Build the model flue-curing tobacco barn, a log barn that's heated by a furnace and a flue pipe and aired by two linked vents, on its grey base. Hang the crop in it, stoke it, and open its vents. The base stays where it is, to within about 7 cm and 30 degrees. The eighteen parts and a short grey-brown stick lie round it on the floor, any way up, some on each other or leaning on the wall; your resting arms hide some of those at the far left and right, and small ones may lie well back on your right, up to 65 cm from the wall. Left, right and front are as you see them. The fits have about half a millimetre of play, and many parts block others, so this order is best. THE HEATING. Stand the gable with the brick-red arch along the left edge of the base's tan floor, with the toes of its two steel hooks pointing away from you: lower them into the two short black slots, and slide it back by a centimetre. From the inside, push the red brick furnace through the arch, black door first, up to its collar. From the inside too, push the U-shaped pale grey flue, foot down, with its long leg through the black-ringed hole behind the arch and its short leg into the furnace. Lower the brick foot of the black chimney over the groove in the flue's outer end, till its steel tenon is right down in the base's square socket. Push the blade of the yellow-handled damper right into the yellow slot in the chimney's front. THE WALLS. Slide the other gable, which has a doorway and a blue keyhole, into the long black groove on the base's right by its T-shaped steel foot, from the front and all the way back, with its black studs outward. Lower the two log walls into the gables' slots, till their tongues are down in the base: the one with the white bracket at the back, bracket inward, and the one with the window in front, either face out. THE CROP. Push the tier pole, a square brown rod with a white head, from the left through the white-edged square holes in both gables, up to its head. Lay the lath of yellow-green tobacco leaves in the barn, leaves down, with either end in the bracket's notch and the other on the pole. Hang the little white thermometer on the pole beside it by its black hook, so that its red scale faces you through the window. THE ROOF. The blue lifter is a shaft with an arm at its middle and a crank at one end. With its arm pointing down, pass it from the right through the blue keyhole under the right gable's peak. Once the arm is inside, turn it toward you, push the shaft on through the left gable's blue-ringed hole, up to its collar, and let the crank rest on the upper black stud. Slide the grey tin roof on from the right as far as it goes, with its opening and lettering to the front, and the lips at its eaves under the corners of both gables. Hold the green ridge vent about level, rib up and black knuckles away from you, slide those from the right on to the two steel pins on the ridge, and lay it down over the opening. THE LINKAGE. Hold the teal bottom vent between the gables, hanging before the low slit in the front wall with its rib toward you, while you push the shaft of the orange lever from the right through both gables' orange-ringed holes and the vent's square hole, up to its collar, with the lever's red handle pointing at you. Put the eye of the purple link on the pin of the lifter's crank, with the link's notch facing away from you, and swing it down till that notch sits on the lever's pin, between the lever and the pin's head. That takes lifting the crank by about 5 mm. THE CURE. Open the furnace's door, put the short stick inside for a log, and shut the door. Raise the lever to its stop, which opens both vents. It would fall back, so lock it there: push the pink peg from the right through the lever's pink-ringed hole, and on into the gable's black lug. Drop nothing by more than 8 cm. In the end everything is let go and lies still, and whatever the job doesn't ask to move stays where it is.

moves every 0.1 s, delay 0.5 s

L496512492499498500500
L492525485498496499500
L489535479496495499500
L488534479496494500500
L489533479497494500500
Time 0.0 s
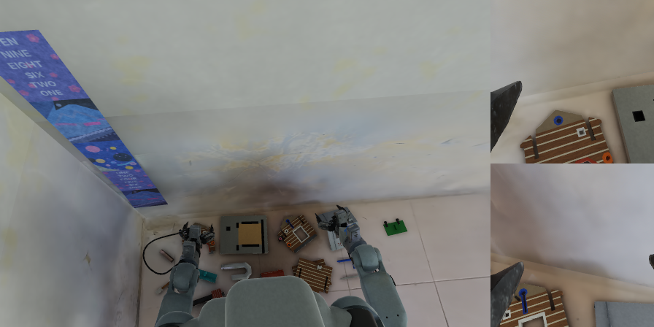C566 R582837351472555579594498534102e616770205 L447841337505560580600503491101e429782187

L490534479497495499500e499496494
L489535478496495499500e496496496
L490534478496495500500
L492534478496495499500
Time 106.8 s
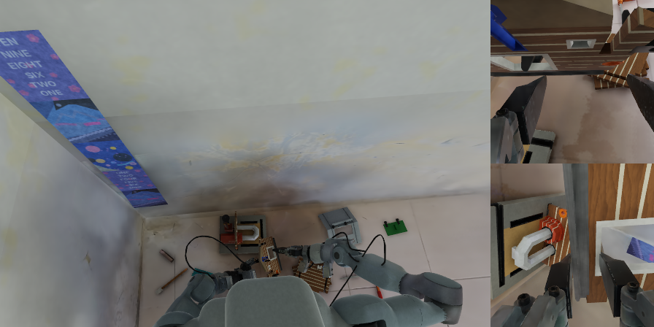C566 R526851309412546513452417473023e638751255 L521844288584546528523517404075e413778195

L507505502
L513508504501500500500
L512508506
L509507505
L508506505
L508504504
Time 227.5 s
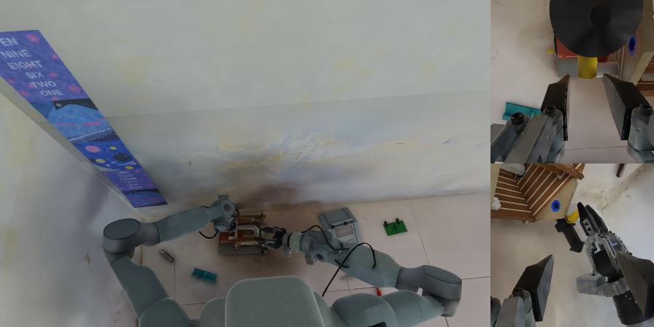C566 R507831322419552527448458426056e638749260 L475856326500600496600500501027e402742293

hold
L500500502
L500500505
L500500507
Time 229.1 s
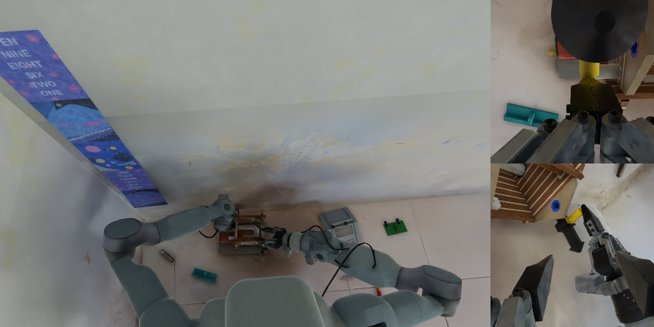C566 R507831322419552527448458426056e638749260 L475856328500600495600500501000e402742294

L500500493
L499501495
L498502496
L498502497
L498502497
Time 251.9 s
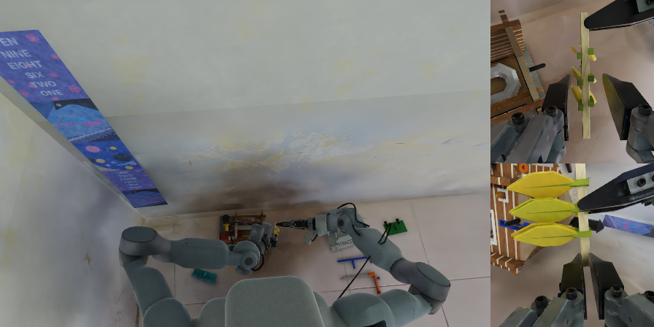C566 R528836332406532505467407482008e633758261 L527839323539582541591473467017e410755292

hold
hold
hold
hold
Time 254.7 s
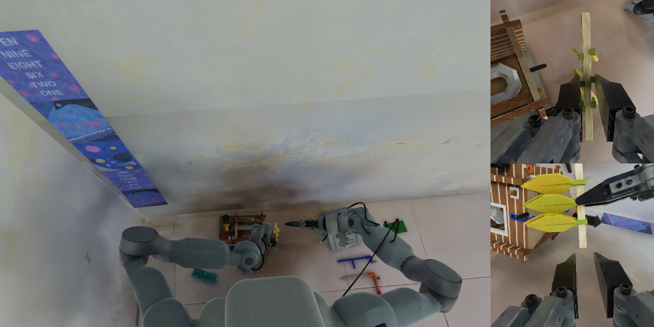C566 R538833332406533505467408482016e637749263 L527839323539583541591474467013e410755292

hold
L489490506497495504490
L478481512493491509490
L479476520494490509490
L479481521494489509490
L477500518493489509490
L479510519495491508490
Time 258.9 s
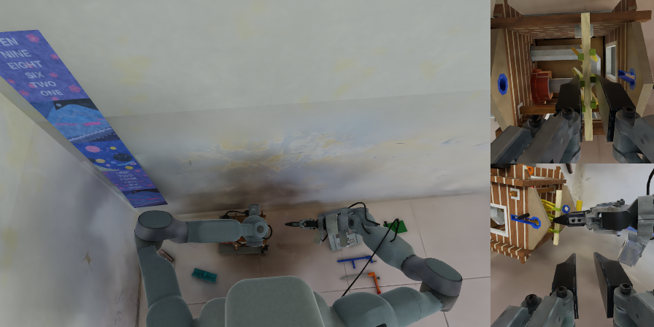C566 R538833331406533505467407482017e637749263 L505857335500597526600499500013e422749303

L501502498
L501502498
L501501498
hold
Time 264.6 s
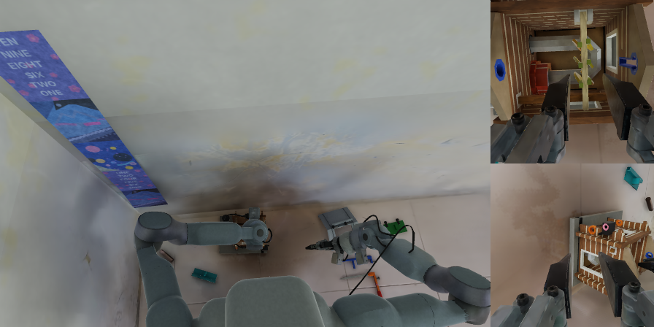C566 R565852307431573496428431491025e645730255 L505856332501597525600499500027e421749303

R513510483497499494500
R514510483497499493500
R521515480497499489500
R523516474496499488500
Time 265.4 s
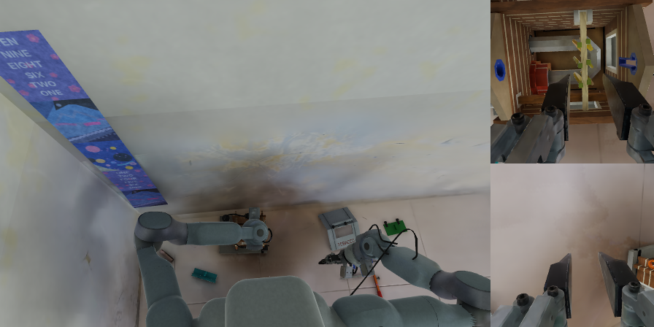C566 R581863293453588489412452493025e647725253 L505856332501597525600499500027e421749303

R513510483497499493500e499499505
R513509485498499494500
R521512482498499492500
R524514474497499491500
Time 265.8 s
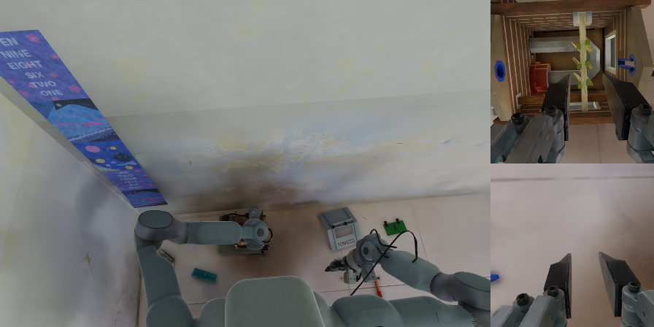C566 R588868285465592484407464494025e647725252 L505856332501597526600499500027e422748303

R516510483498499494500
R516509483498499495500
R523511480498499493500
R528513473497500492500
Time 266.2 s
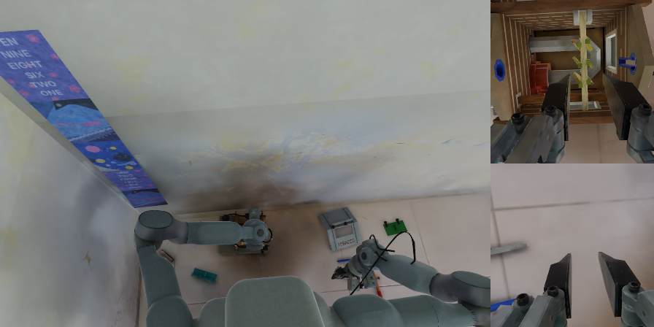C566 R596872278476595481403474494025e647725253 L505856332501597525600499499027e422748303

R518509482498500495500
R519508483498499496500
R524510480499499495500
R527511475498500494500
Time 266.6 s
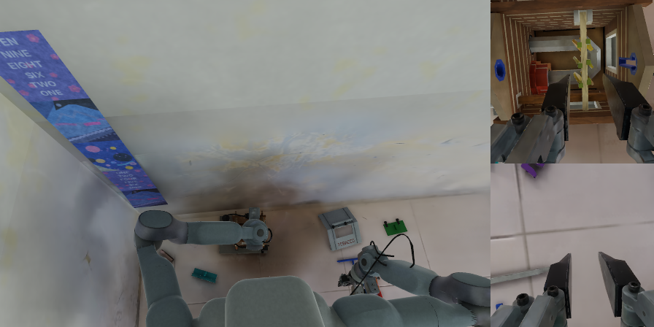C566 R604876271485596478402483494025e647725253 L505856332501597525600499500027e422748303

R521507481498500496500
R517506486499499497500
R516506487499500497500
R515505486499500497500
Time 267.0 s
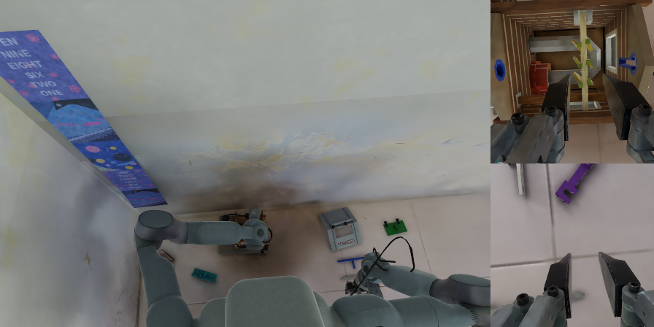C566 R612880263492597476401490493025e647725252 L505856332501597525600499500027e422748303

R512504490499500497500
R510504491
R508504493499500498500
R507503493
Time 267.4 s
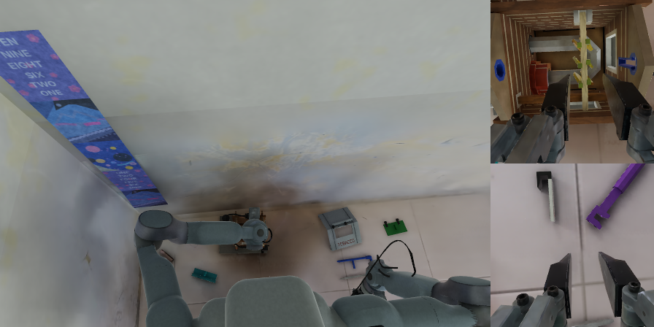C566 R619883257496597474400495493025e647725252 L505856332501597525600499500027e422748303

R507503494
R507503494500499498500
R508502493
R504501495
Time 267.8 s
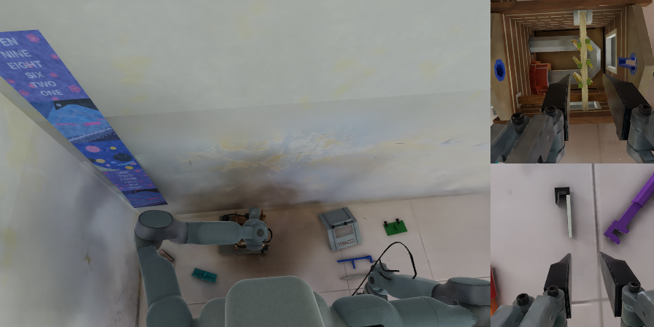C566 R623884254499596473400497494025e647726252 L505856332501597525600499500027e422748303

R501501497
hold
hold
hold
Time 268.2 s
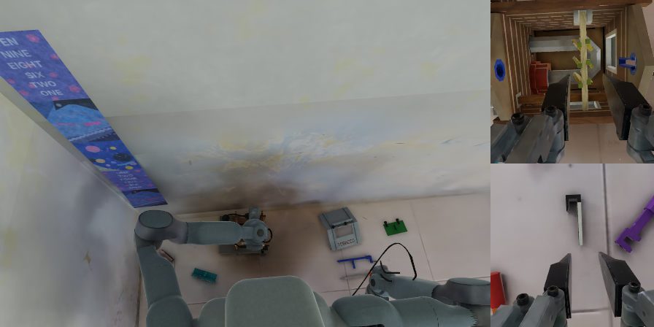C566 R625885252501596474400499493025e647726251 L505856332501597525600499500027e422748303

hold
R501508496499501500500
R500515494
R500513494
R501510495
R501510497
R500509497
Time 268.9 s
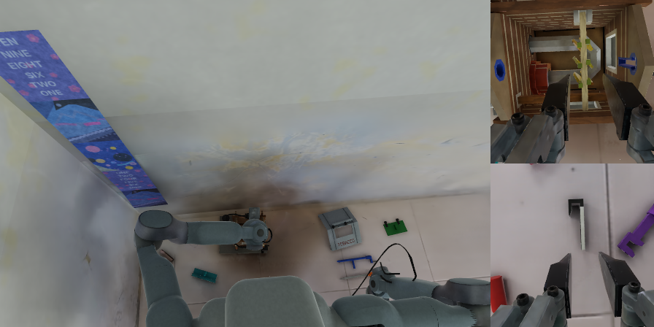C566 R625886251501596473400499493025e647727252 L505856332501597525600499500027e422748303

R501505498
R501504498
R500506498
R500507497
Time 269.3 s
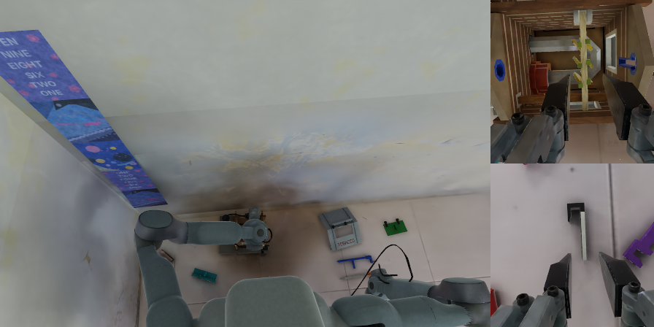C566 R625891249501596473400499494025e646731252 L505856332501597525600499500027e422748303

R501507497
R501505498500501500476
R500502499500501500476
R500500500500500500485
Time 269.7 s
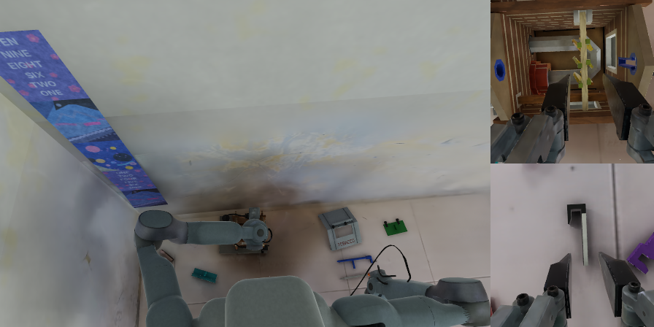C566 R625893249501596473400499494025e645733253 L505856332501597525600499500027e422748303

hold
hold
hold
hold
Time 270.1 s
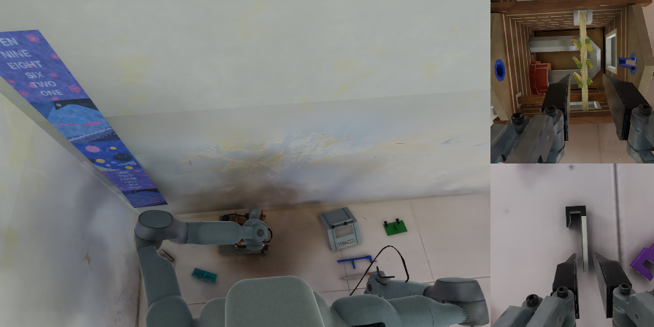C566 R626895248501596473400499494003e645734253 L505856332501597525600499500027e421748303

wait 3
R500486500 L503495493503507497500
R500472500 L505489486505513494500
R492469508500504505498 L504488480505515494500
R480472516500508510498 L506488482505514494500
R485481517501507508498 L504492486503510496500
R484487518501508510498 L503492486504511496500
R476488521500511514498 L505488485506514494500
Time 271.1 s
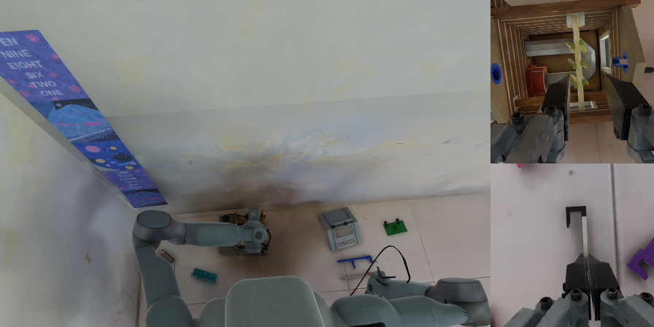C566 R626890247501596472400500494003e646731252 L506854330507595529599495490027e419746302

R479489527500513514498 L504488482505516493500e476492486
R480489527500513514498 L505487484505516493500e476492485
R479489526500512514498 L504488488506515493500
R478489526501512515498 L505487490506515493500
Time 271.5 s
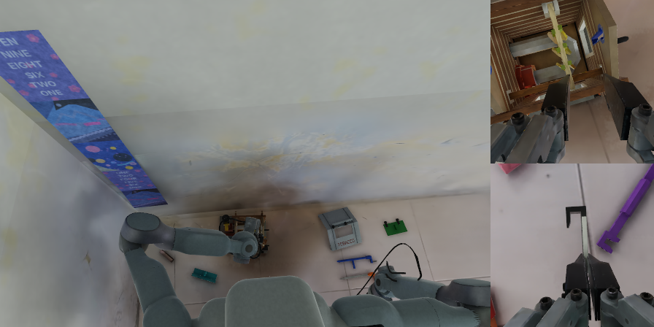C566 R618881252484595472401485505003e647723251 L509850325521592534595489472027e410743299

R477489526501513515498 L502488494506515494500
R479490524500513514498 L502488498506515494500
R477490524501513514498 L501488502506515494500
R477489524501513513498 L501488506506515494500
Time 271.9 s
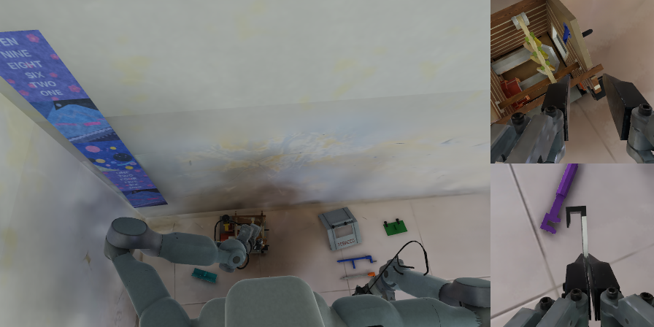C566 R607876261459588477410464523003e647723251 L512844319539585535584482449027e402739295

R488494514500508507498 L498494507504508497500
R487494515500508508498 L497495509504508497500e492495493
R479490521501512512498 L502490508505513494500e492494493
R486494514501508508498 L497494512504507497500
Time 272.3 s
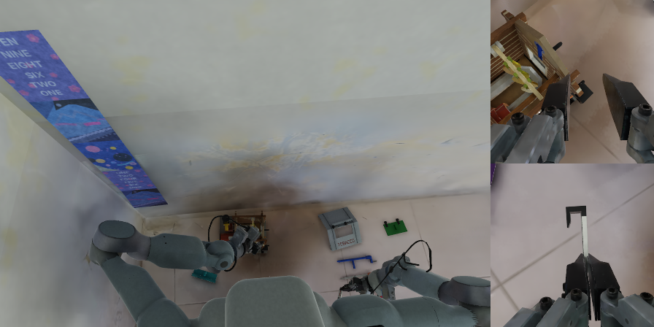C566 R595871271436576488426444538003e647726252 L515838317555577531568479430027e396733291

R487495513501508507498 L498493513505507497500
R480490521501512511498 L502490510506513495500
R484493514501508508497 L497495512504508497500
R486494514501508507497 L497495513504507497500
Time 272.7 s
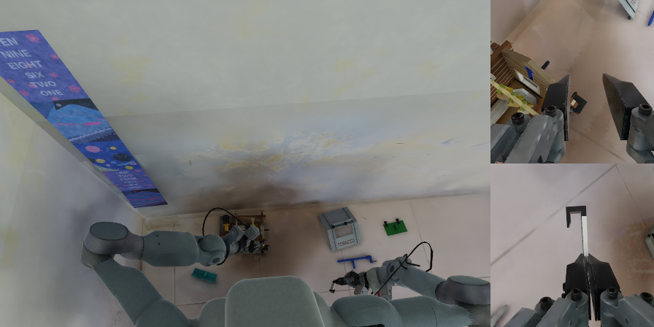C566 R587867279424565499442434547003e646729252 L516834318566571524553479418027e393730289

R480490522501512511497 L501491510505512495500
R483493515501508508497 L499494512505508497500
R485493514501509507497 L497499509502502499500
R480489522502513510497
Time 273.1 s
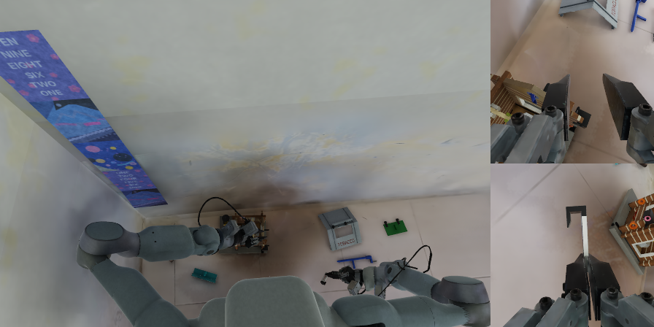C566 R580864284417556509456427553003e645734253 L517831322573565520541482411027e392727289

R481492514501509508497
R481492514501509507497e496509505
R479489522502512509497e495511505
R479491513502508508497
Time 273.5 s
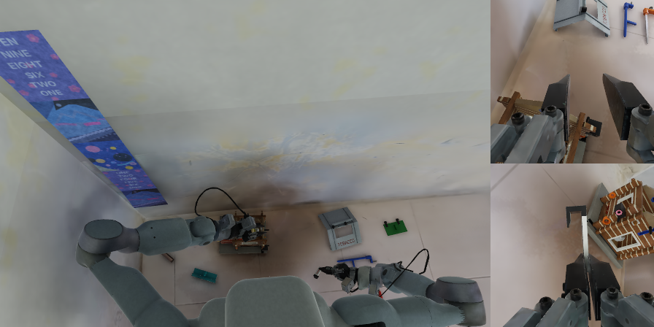C566 R574860292414545522474422557004e644737253 L517828324578561514529484406027e392725290

R481491514502509508497
R479490520502513509497
R479491515501510507497
R480490515501510507497
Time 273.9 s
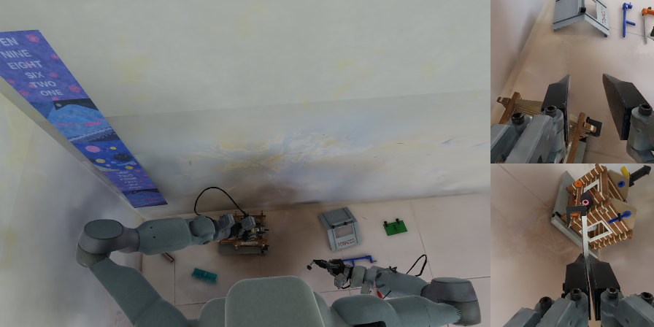C566 R565856300413533537493418557004e642741253 L517828325578561514529484406027e392725290

R479488521502513508497
R478489516502510507497
R479490516502510507497
R479488522503513507497
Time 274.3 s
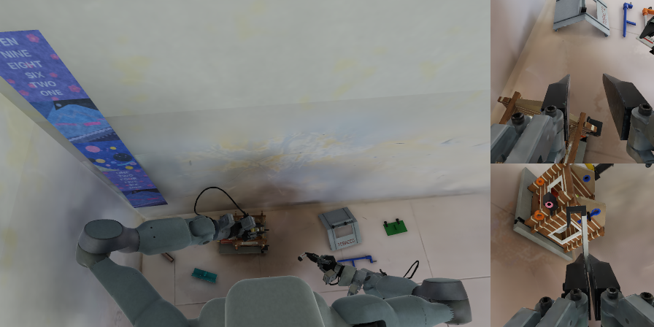C566 R557852306416523550510417555004e640747253 L517828325578561514530484406027e392725290

R478489517502511506497
R479489517502511506497
R480489519502512506497
R478488517502511507497
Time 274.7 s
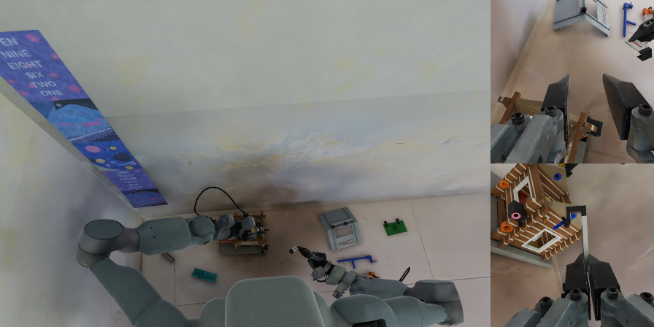C566 R550848314424514564527417550004e637753253 L517828325578561514530484406027e392725290

R489493510501506504497
R492495508501505502497
R494496510501506502497
R489494509501506504497
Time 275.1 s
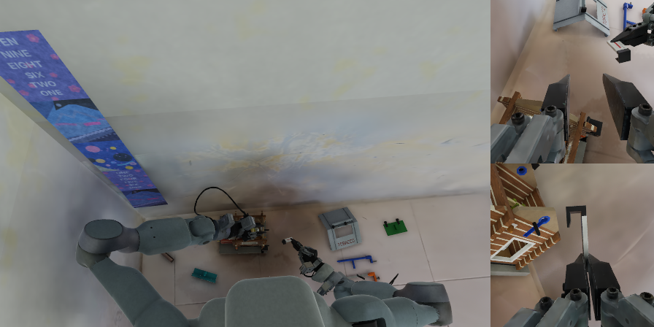C566 R540844322435505576542419541004e633759252 L517828325578561514530484406027e392725290

R493496508501505502497
R495496507501504502497
R496496507501504502497
R496497506501503501497
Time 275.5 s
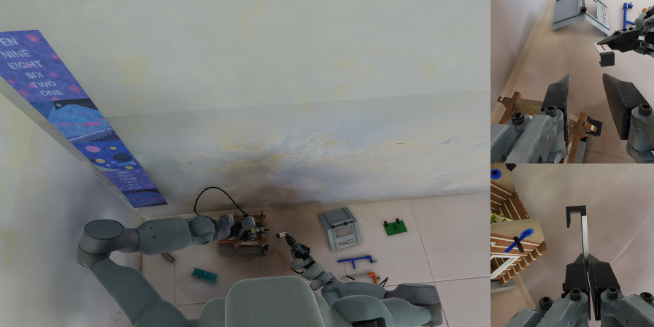C566 R536842326442501581549420536004e630765251 L517828325578561514530484406027e392725290

R496498505500503501497
R497497506500504502497
R497497504
R500499502
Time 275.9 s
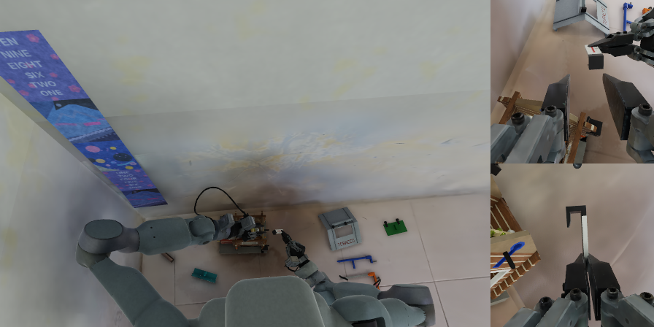C566 R533840328447498585553422532004e627768251 L517828325578561514530484406027e392725290

R502500502
R502500502
R502500501
hold
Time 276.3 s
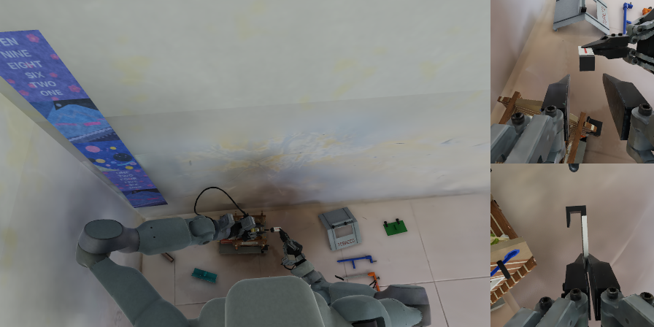C566 R531839330450497586556423530004e625770251 L517828325578561514530484406027e392725290

hold
hold
hold
L507505501499501501500
L512508502
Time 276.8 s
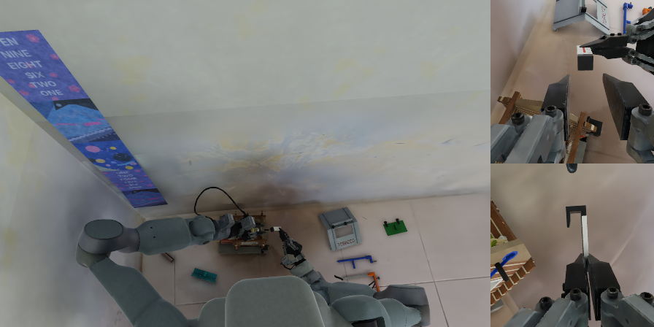C566 R531839330450497587556423530004e625770251 L517828325578561514530484406027e393726290

L511506502499501501500
L507506502
L508506502
L508506501
L504504501
L504503502
L506504502
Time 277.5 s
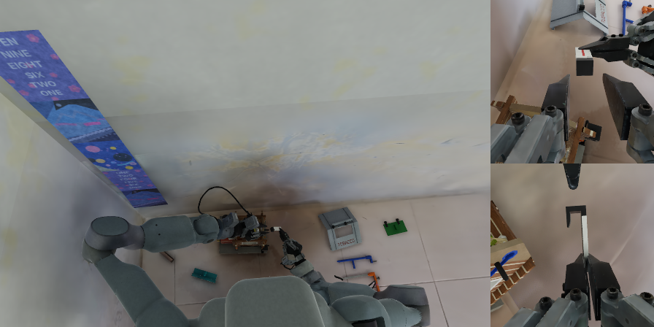C566 R531839330450497587556423530004e625770251 L521831326578562513529483406027e396727293

L507504502
L506504502
L504502501501500500474
L502501500500500500474
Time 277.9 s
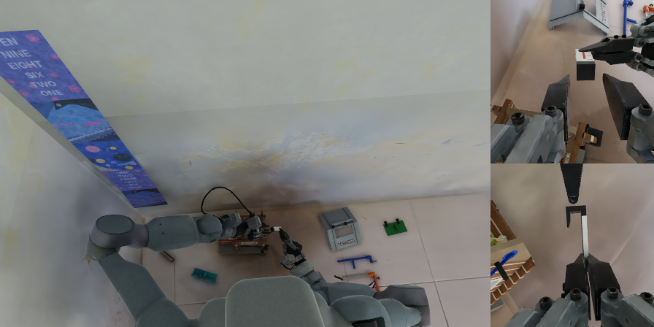C566 R531839330450497587556423530004e625770251 L523833326577562512529483406027e398729294

L501500500500500500484
L501500500500500500487
L501500500500500500487
L501500500500500500487
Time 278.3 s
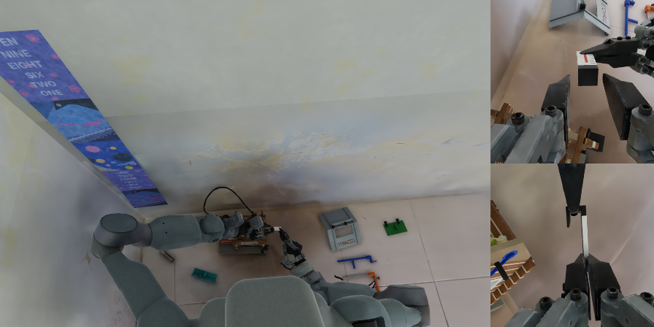C566 R531839330450497587556423530004e625770251 L525834326578562513529483406017e399730295

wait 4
R500500500500500500514
R500500500500500500510
R499500500500500500507
hold
hold
hold
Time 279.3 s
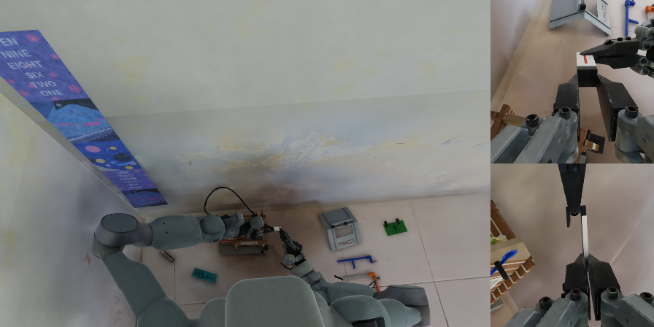C566 R532839330450497587556423530005e625770251 L525835326578562513529483406015e399730296

R504500493
R508500487
R508501485
R504502490
R503501492
R504500492
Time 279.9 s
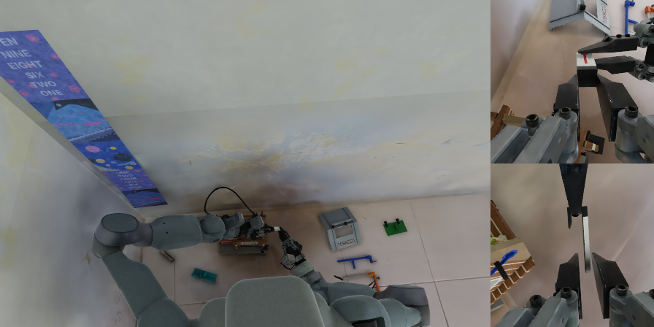C566 R532839330450497587556423529012e625770250 L525834326578562513529483406015e400730296

R504501491
R503501491
R503501491e502499491
R504501492e502499490
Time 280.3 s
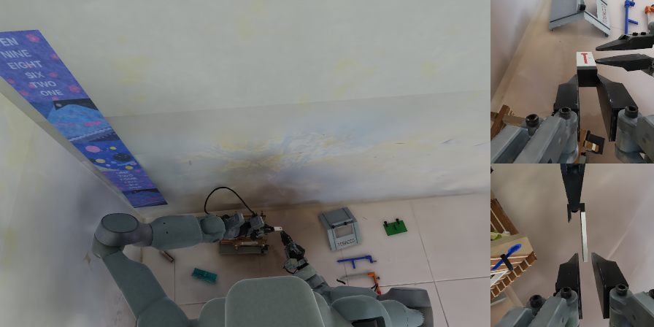C566 R534839326451497587556423529012e627769249 L525834326578562513529483406015e400730296

R504501495
R502500498
hold
hold
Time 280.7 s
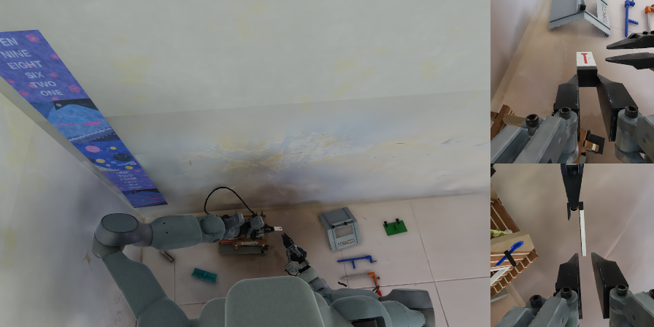C566 R535839322450497587556422529012e627768247 L525834326578562513529483406015e400730296

hold
L496502500503507503490
L492504499506515506490
L490504503508517508490
